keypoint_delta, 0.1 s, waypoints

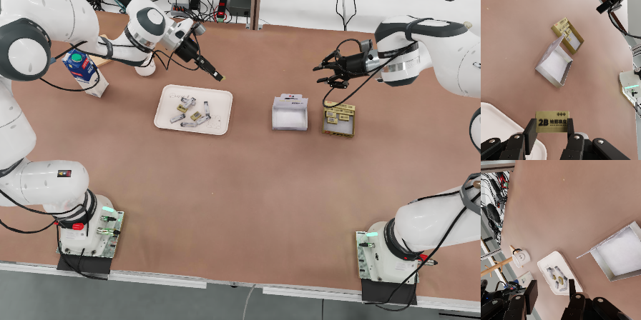R 297 848 714, -73 63 25, 43 72 -55, 42. L -67 880 726, 73 60 -33, 26 -69 -68, 38. Camera 1085, 2 91 41, 100 -2 0

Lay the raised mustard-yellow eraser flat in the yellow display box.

R453512511485448515459462504 L506501509529469551554419499
